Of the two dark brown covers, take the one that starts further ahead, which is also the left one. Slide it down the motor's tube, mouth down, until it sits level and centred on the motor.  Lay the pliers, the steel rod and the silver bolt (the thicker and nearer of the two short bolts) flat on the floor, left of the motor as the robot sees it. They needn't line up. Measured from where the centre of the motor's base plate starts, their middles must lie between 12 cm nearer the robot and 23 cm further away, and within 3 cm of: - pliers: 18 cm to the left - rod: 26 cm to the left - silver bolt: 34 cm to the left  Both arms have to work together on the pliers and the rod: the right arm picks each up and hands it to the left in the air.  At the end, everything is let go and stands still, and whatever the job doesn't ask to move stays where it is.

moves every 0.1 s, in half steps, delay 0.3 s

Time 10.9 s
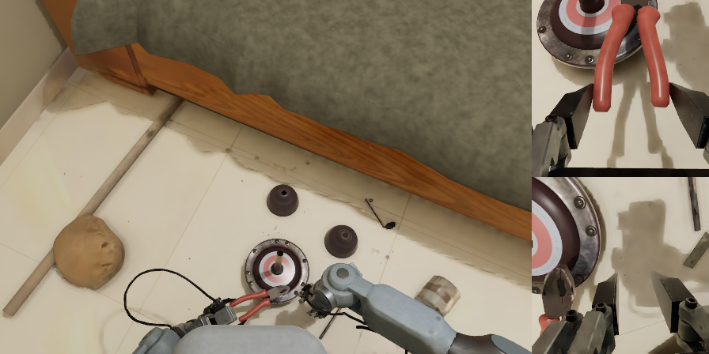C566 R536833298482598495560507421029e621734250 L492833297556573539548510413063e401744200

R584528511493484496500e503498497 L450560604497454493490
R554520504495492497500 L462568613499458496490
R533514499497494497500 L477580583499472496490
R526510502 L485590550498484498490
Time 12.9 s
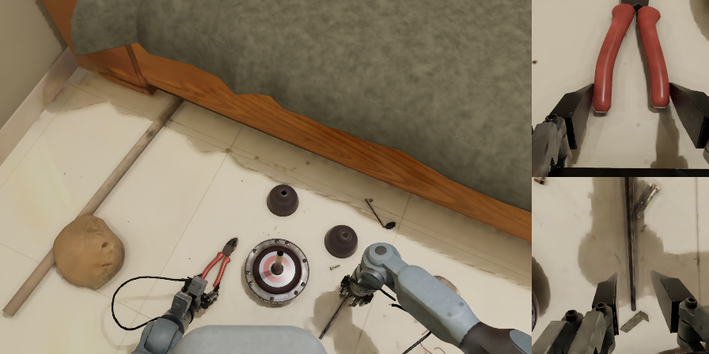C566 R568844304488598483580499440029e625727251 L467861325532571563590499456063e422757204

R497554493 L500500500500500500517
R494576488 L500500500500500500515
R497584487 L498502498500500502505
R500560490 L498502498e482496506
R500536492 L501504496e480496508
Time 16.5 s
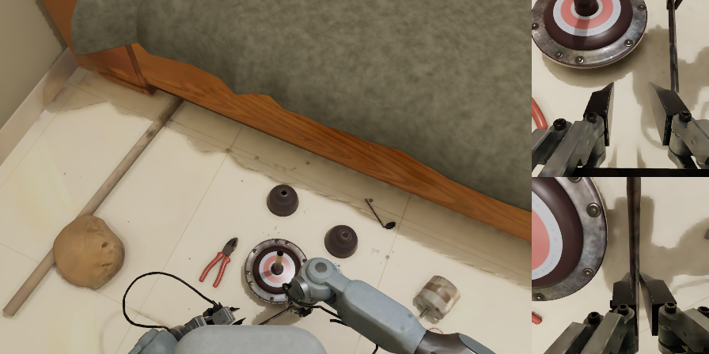C566 R524838298483598490547499412009e608746252 L494829293561572534550500413029e395741203

R485496495e499498512 L506494493
R489496495e502496511 L502496498
R498498502
hold
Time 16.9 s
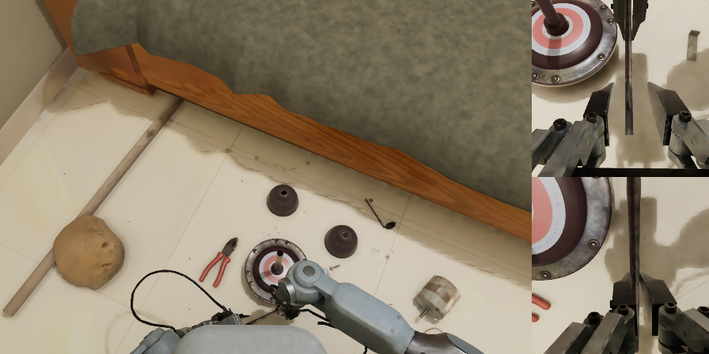C566 R517836296481598490542499409009e604749252 L499826288564572529541500409029e393740205

hold
L510512502
L519524506
L532538511
L539546517
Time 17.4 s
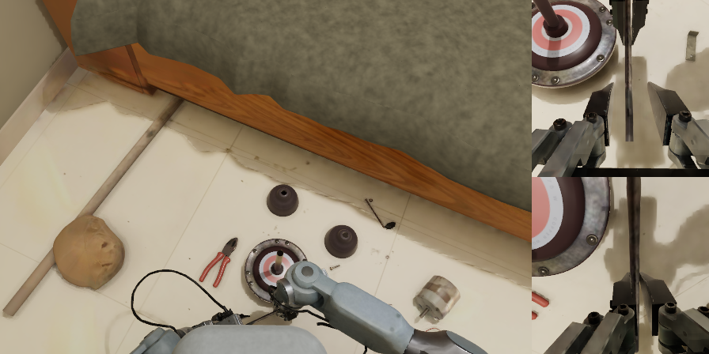C566 R516836296481598490542499409009e604749254 L500826288564572528540500409029e393741206

L533540516
L522530511
L509516506500500500486
L504506501500500500486
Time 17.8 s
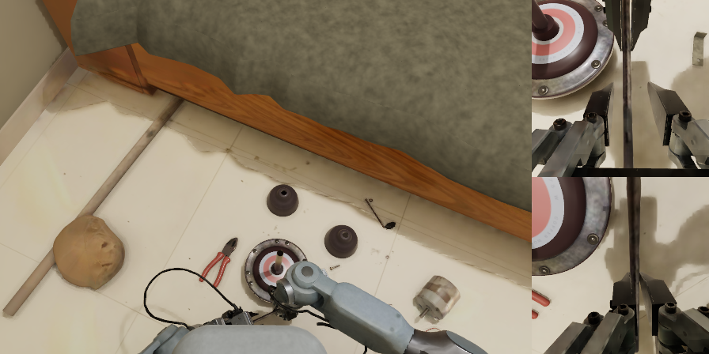C566 R516836296481598490542499409009e604749254 L505832290564572528540500408029e398746208

L502502500500500500475
L502500500500500500482
L502500498500500500492
L502500498500500500492
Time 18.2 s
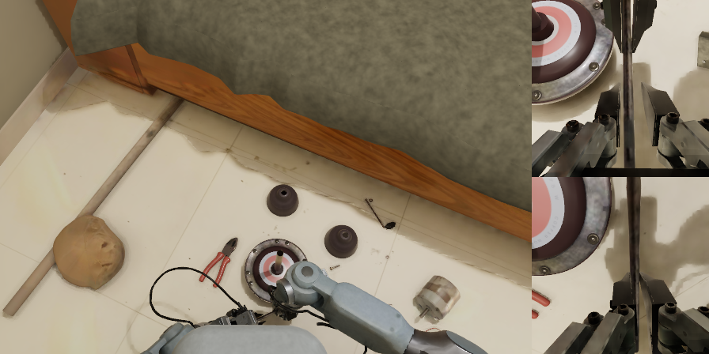C566 R516836296481598490542499409009e604749254 L508836292564572528540500408017e401749210

L502500498498500498492
hold
hold
hold
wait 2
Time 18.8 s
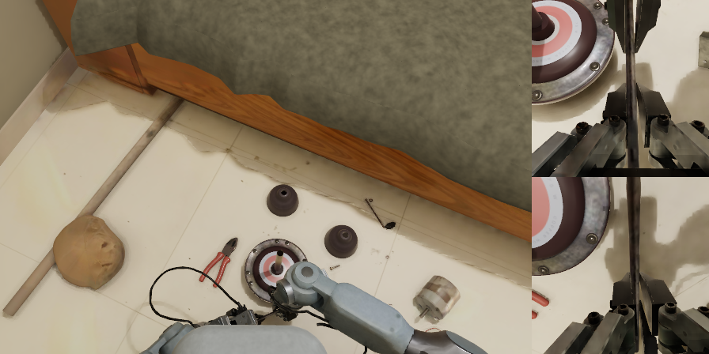C566 R516836296481598490542499409009e605749253 L508836292564572528540500408009e401749210

R500498500500500500518
R500498500500500500518
R500500500500500500514
hold
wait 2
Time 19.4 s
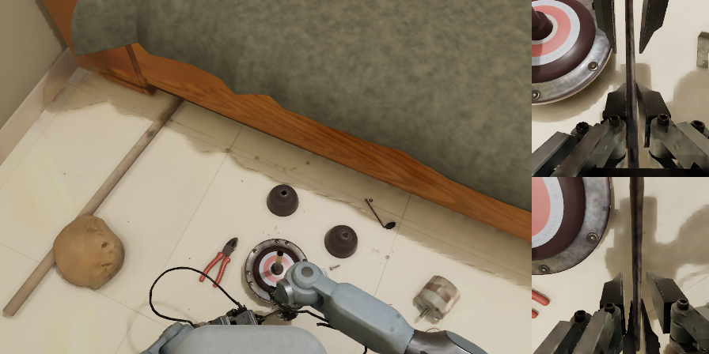C566 R516836296481598490542499409023e605749253 L508836291564572528540499408009e401749210

hold
R506480501
R509462504
R542460515500502500500 L483502511502494500492
R575472523 L466506523500488500492
R605500528502504498500 L431516542498480502492
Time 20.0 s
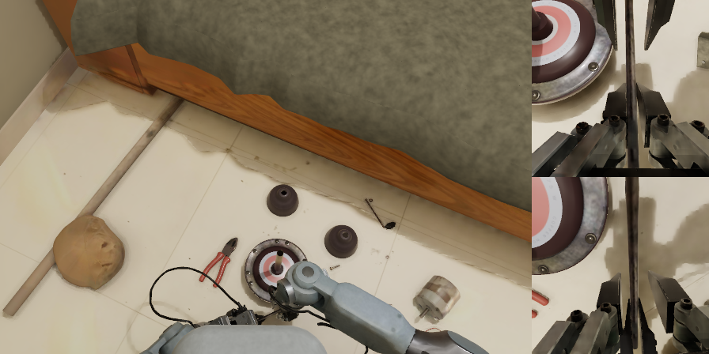C566 R517835296481598490542499409025e605749253 L508836292564572528540499408009e401749210

R609522525502506500500 L403522558500472502492
R616534520498506500500 L386528569499468504492
R620536523498506498500 L386530569500466502492
R620534523498506498500 L388528579500466502492
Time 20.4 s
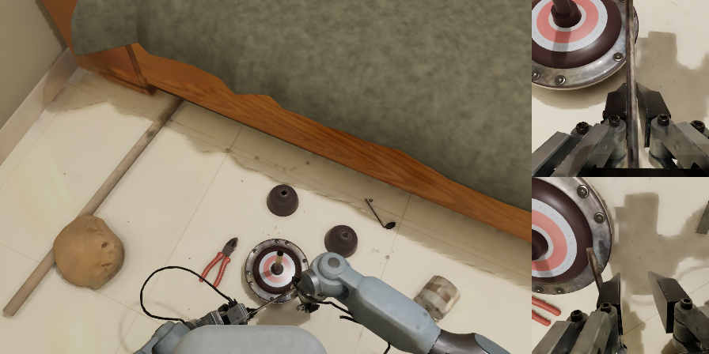C566 R532830301480598491541500409025e615740250 L500837298561571535550499413009e401748208

R620534521498506498500 L392530578498466502492
R618534522498506498500e513486470 L399524592500466502492
R614534521498506500500e505498470 L404522599502466502492
R589528514498506500500 L409528603500466500492
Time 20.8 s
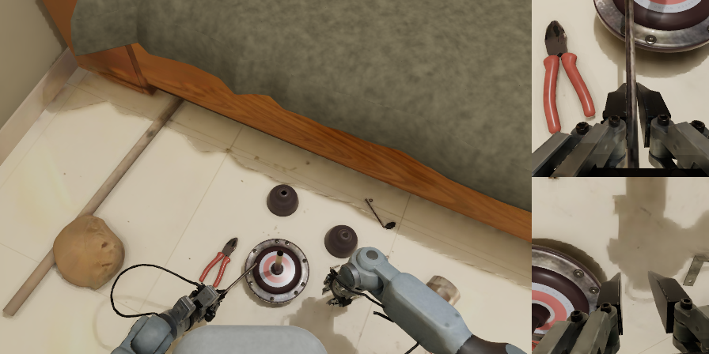C566 R555837306480598492538500407025e623732245 L478842313551571548569499428009e402748206

R568520509 L412534601500466500492
R538512504 L434556573500476502492
R524508503500502500500e491514484 L459576544500486502492
R516504504e488520481 L478568516498492502492
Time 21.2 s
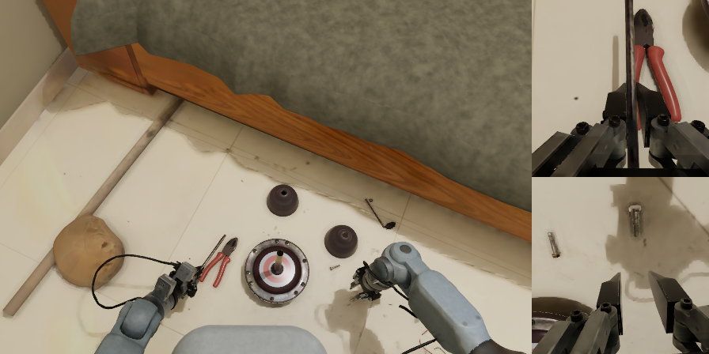C566 R575843310480598492535499406025e625730241 L460847333538571559585499447009e407753211

R513506499 L489550502
R509504498 L496524501
R502502498 L498508502
hold
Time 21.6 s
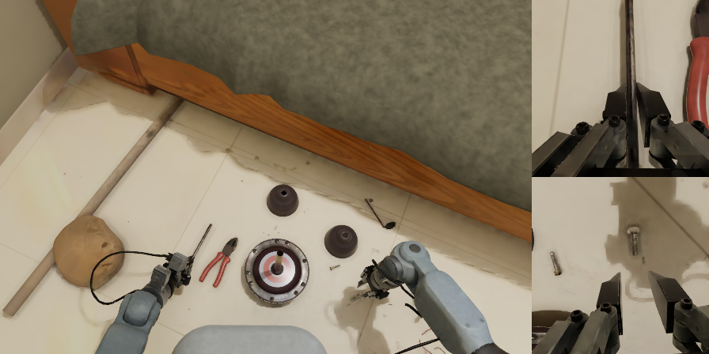C566 R580844311480598492534500406025e624732239 L453858341532571562589499455009e413758217

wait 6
R501518496 L500500500500500500517
R503534497500498500500 L500500500500500500517
R504558493498496500500 L500500500500500500514
R506572493498494498500
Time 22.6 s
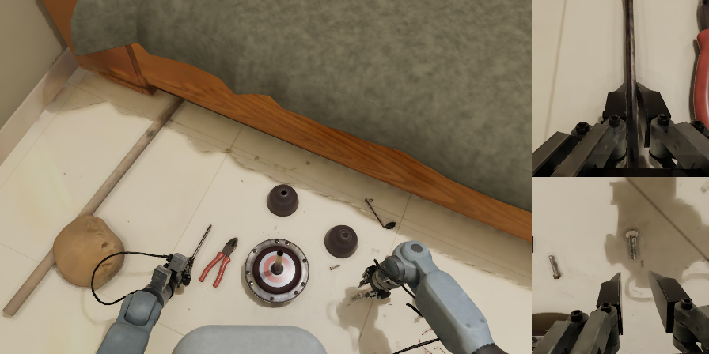C566 R581845311480598492534499406025e623733239 L453861341531572562590499456010e414759219

R505562497e467538503
R502546498e471532500
R502528500
R504518499
